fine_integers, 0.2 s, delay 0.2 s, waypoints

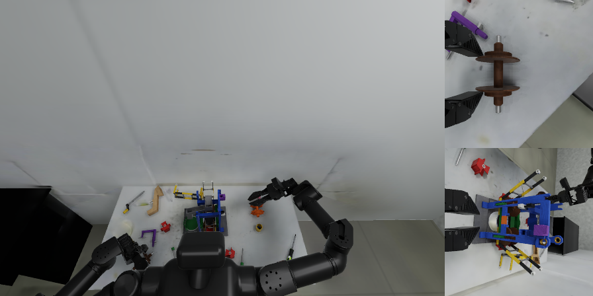R 406 -258 215, -11 81 -57, 99 14 0, 20. L 178 375 49, 14 11 -98, -65 76 -1, 61. Camera -91 -56 1232, 67 -3 -74, -2 -100 2
40595,-25766,21467,-15064,-17294,-7897,2038,17844,37483,4862,-10367,27841,848,6105

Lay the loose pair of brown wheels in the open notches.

40582,-25773,21466,-15104,-17376,-7837,2149,17851,37476,4265,-10415,27865,793,6122
